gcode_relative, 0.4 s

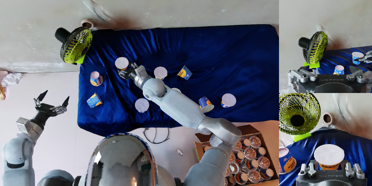R 641 64 70, 69 54 -48, 62 -79 0, 58. L 415 328 209, 91 -26 -31, -27 -96 2, 104. Camera -3 -31 1159, 41 0 -91, 1 -100 0

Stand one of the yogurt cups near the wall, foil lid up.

T1 G91 G1 X46.1 Y-19.4 Z11.1 A-0.1 B0.2 C-5.8 S26.7
